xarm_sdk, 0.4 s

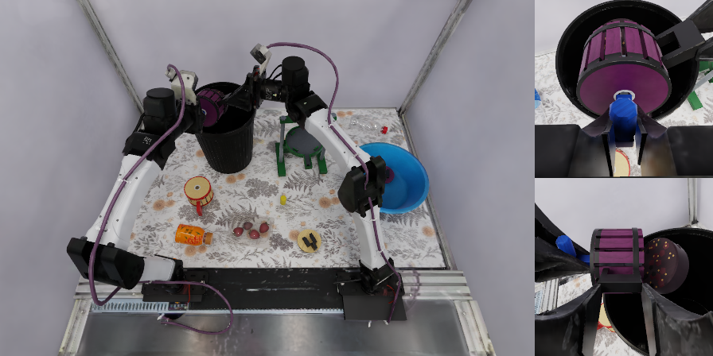R 447 117 372, 21 98 -2, 91 -21 -36, 42. L 398 210 350, 90 -25 -36, -27 -96 0, 16. Camera -177 8 961, 51 1 -86, 1 -100 -1
right.set_servo_cartesian([446.6, 117.2, 371.9, -93.9, -69.2, -8.7])
right.set_gripper_position(408)
left.set_servo_cartesian([397.9, 209.9, 350.3, 179.3, -68.6, -14.9])
left.set_gripper_position(155)

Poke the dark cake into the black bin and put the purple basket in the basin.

right.set_servo_cartesian([453.1, 112.8, 374.0, -93.6, -69.7, -11.0])
right.set_gripper_position(0)
left.set_servo_cartesian([407.5, 208.5, 355.6, 178.8, -69.5, -14.2])
left.set_gripper_position(0)
